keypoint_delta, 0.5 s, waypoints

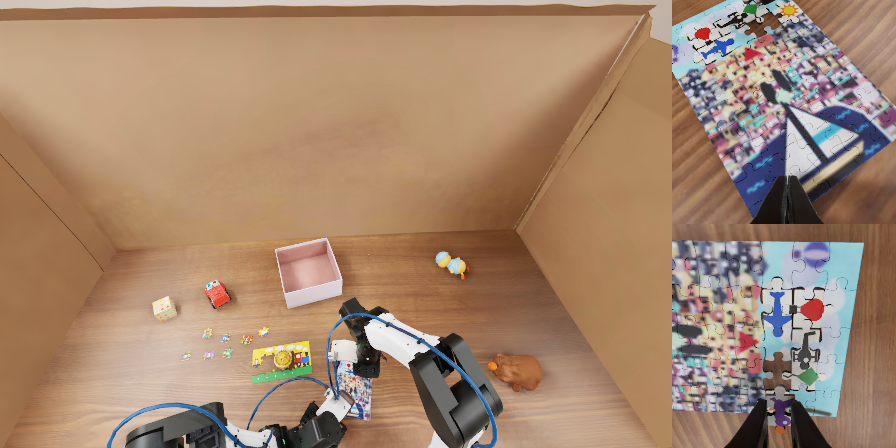R 69 872 298, -2 100 -3, 12 4 99, 13. L -2 893 198, 48 69 54, 74 1 -67, 2. Camera 909, -1 72 70, 100 1 0

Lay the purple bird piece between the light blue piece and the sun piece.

R495514497504501506503500497 L501500500500504494493503500
